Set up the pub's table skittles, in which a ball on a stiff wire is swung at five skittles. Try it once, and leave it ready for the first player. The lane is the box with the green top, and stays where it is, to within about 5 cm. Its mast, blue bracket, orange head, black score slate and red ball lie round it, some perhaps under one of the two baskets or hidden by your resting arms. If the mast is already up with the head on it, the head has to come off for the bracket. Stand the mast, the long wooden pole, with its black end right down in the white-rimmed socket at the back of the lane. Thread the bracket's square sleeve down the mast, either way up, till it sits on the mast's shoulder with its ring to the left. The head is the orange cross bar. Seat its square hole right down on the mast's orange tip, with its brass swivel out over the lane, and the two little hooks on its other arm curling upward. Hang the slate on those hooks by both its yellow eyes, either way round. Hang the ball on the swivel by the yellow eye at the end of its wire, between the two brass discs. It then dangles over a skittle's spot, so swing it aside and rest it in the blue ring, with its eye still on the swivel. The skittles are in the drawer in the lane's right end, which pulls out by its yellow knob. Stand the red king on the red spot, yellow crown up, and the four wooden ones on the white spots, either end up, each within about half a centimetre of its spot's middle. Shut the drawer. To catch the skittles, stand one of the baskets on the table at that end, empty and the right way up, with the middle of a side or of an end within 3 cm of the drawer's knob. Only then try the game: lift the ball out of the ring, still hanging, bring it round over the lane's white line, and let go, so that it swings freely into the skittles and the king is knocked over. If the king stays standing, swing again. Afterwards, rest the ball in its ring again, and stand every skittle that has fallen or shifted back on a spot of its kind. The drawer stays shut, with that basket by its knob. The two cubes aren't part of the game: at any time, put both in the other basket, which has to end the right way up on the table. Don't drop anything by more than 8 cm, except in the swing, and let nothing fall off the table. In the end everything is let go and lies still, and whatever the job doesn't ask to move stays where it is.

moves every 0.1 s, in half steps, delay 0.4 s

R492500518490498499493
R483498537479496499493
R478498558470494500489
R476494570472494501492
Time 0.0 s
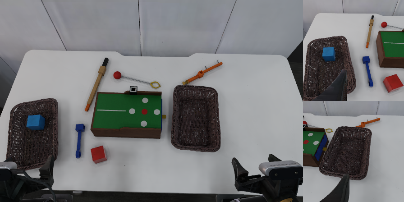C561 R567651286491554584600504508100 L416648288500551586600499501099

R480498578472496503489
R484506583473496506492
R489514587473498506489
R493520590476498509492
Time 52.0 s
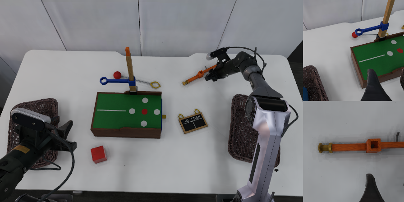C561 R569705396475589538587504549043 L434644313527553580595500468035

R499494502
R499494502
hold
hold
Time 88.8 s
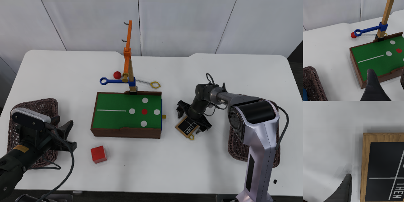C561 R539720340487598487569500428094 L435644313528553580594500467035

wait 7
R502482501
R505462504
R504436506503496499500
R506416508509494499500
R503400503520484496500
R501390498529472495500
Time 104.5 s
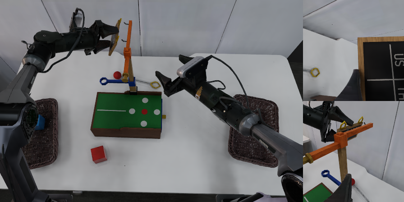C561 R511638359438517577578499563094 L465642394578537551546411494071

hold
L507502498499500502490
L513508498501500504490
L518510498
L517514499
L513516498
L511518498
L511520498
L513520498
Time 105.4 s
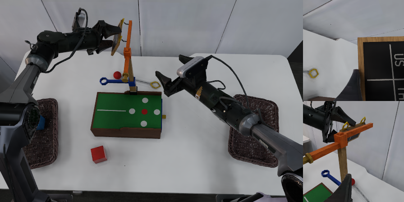C561 R511638359438517577578499563094 L467642394578537551546411494071

L509516499
L505512497
L501510498
L499508497
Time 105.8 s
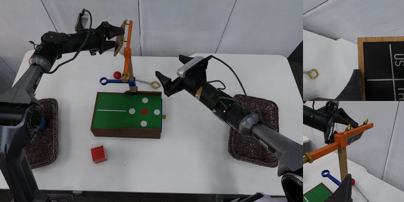C561 R511638359438517577578499563094 L470643394578537551547412493071

L499508497
L499508497
L499506497
hold
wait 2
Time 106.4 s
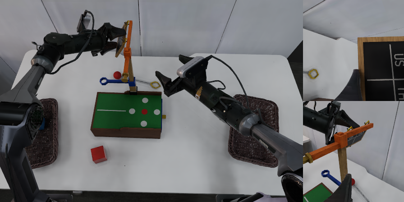C561 R511638359438517577578499563094 L471644394577538551547412493071

hold
hold
L498502499
L494506500500502500490
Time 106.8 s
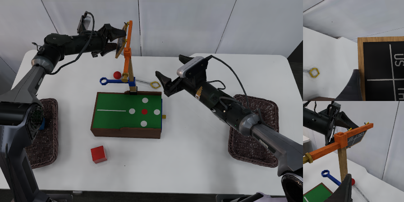C561 R511638359438517577578499563094 L470645394577538550547412494071

L494504500
L496502501
L496504501
L496504501
L497504501500500500522
L497504501498500499522
L496504501498500499518
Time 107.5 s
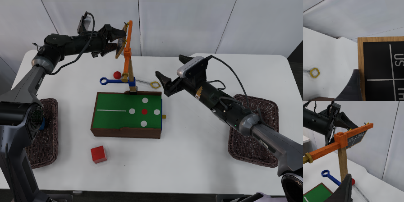C561 R511638359438517577578499563094 L471645394578538550548412493071

L496504501
L497504501
hold
hold
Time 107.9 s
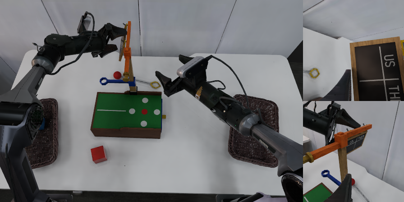C561 R511638359438517577578499563094 L470645394578538550547412493091

hold
hold
hold
hold
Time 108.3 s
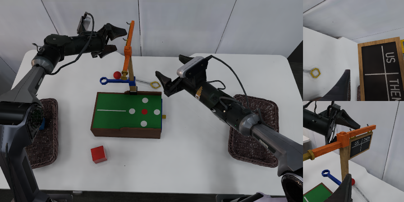C561 R511638359438517577578499563094 L470646394578538550547412494091

hold
hold
hold
hold
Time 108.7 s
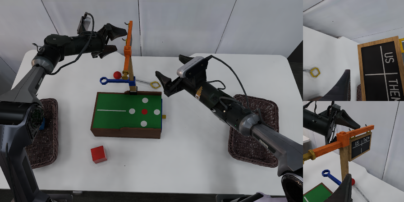C561 R511638359438517577578499563094 L470646394578538550547412494091

hold
hold
hold
hold
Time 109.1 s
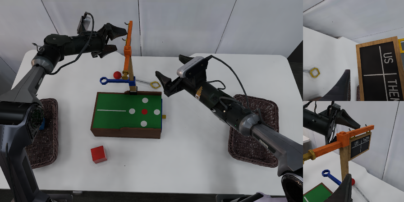C561 R511638359438517577578499563094 L470646394578538550547412494091

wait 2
R508508520490508505500 L485492493
R516514539482516511500 L471482486
R531528565470528519496 L456476481
R544538582460536524500 L450470474
R551550591454544531493 L444466466501502503500
R556558591449546533495 L440464459
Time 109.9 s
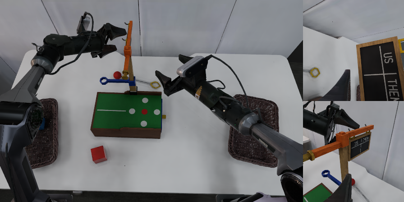C561 R512639361440519578579502561094 L469646394578538550547412494091

R552564583447546537494 L457466435503502516500
R550568576447548539500 L477470412504502527500
R545574566448546541494 L495476391507502536500
R541576558448546541500 L504484383507502541500
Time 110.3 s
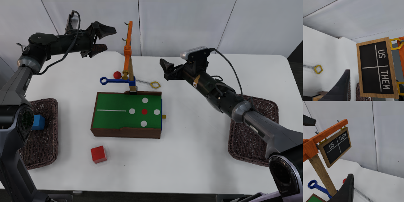C561 R518646375454529584588526539087 L459641390578538550547412495091

R536580550447544543494 L503492380510500544500
R532580543447544543500 L496496382512500544500
R524582534447542543494 L485500383516498546500
R518584527449542544500 L478504385519498544500
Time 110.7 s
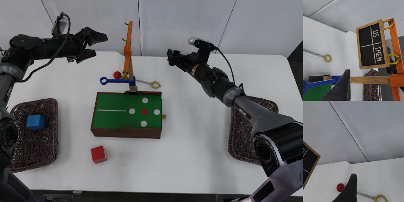C561 R525658387468545583585552505080 L456636373572549549561421492091

R508582520449540546495 L468508388521498543500
R504582514449540546500 L463510392524498542500
R496580507448538548494 L458512399529500539500
R490578503448538548495 L455514402531500538500
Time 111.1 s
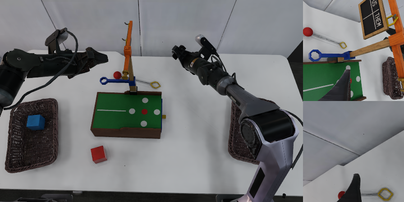C561 R529672394475561575568566468073 L454635353558562553578439486091

R482576498446536547494 L452518410532502536500
R477572494445534549500 L451518414535502535500
R470566488445532549500 L454520425536502531500
R465564484445532551500 L457520435535502529500
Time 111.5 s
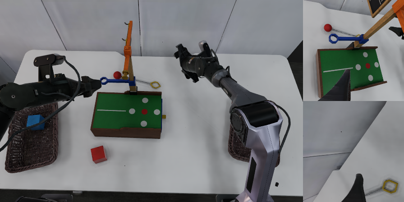C561 R529685397474574562540567437067 L448637334544566561590461478091

R458556480445530551500 L462520449531502525500
R455550476445528551500 L469520460526504522500
R456540474446522547500 L476516471522504516500
R457530473449520544500 L482512477521504512500
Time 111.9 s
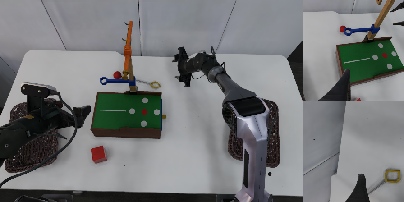C561 R525697396464582545509551415063 L440641320533562571594483471091

R463520473455514540500 L491504489516504508500
R466514476461512535500 L496498499511502506500
R472506478469508530500 L499494502508502503500
R477502480473506523500 L501496503506500500500
